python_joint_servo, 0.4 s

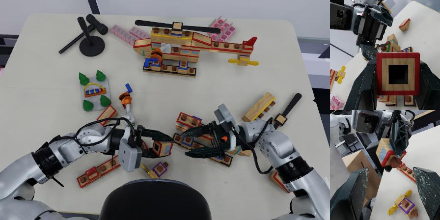R joints -33 -65 27 -9 76 26 68, 212 -56 188, -16 99 -1, 90 14 -42, 52. L joints -50 68 -55 -19 -28 -28 -34, 207 -9 181, -6 -97 -22, -73 20 -66, 31. Camera 63 -5 700, 42 1 -91, 1 -100 0
right.servo_j([-0.583, -1.131, 0.468, -0.152, 1.319, 0.457, 1.191])
right.gripper.move(0.052)
left.servo_j([-0.868, 1.195, -0.963, -0.329, -0.496, -0.492, -0.587])
left.gripper.move(0.031)

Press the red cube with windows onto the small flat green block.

right.servo_j([-0.683, -0.909, 0.517, 0.010, 1.436, 0.520, 1.169])
left.servo_j([-0.832, 1.056, -0.890, 0.007, -0.519, -0.926, -0.666])
left.gripper.move(0.000)
